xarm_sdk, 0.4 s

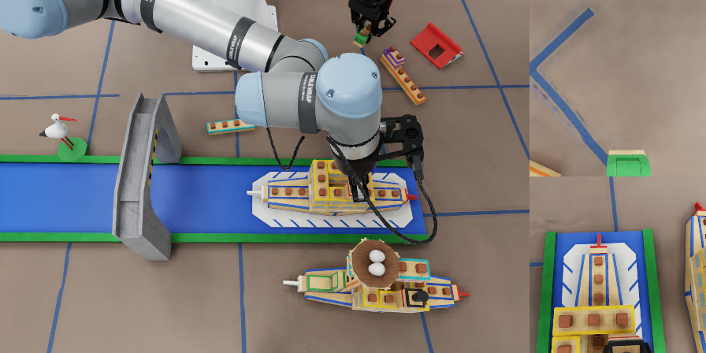R 589 227 178, 4 32 -95, 100 -8 1, 31. L 58 385 56, 0 1 -100, -69 -72 -1, 32. Camera 845 -9 791, -42 7 -91, 8 100 5
right.set_servo_cartesian([588.9, 227.5, 177.8, 179.4, -18.8, 85.5])
right.set_gripper_position(298)
left.set_servo_cartesian([57.8, 385.2, 56.2, -179.5, 0.4, -43.7])
left.set_gripper_position(310)

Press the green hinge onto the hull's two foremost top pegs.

right.set_servo_cartesian([586.5, 223.9, 172.8, 179.8, -18.1, 85.3])
right.set_gripper_position(556)
left.set_servo_cartesian([116.4, 349.5, 147.2, -179.5, 0.4, -27.8])
left.set_gripper_position(4)
